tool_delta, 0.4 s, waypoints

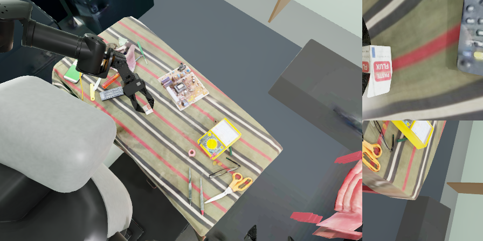R 263 731 -61, 26 57 78, 95 -1 -31, 92. L -147 916 398, 34 85 -39, 86 -12 49, 31. Camera 946, 0 94 35, 100 0 0

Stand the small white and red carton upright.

L487502478500500500497
